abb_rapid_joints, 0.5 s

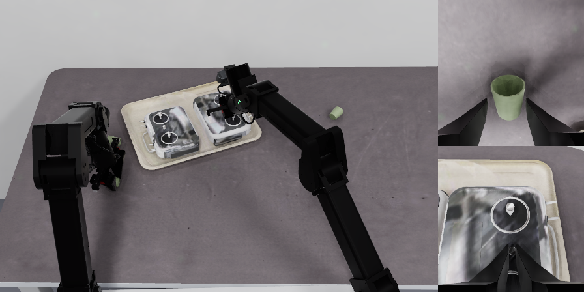R joints 27 146 137 -37 5 4, 591 -14 87, 65 24 -72, 36 -93 0, 8. L joints 2 119 87 -60 9 -76, 379 293 17, -3 -15 -99, 98 -20 0, 41. Camera -392 40 979, 68 -2 -73, -2 -100 0
T_ROB_R: MoveAbsJ [27.5,146.2,137.3,-36.6,5.3,4.0], vmax, fine, tool0;
T_ROB_R: g_MoveTo 8.1;
T_ROB_L: MoveAbsJ [2.1,119.0,87.0,-60.2,8.6,-75.6], vmax, fine, tool0;
T_ROB_L: g_MoveTo 41.2;

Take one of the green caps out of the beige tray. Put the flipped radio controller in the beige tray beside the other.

T_ROB_R: MoveAbsJ [27.5,146.0,138.4,-35.0,5.7,4.1], vmax, fine, tool0;
T_ROB_R: g_MoveTo 0.0;
T_ROB_L: MoveAbsJ [-16.8,120.4,82.0,-56.1,-35.7,-97.9], vmax, fine, tool0;
T_ROB_L: g_MoveTo 42.2;
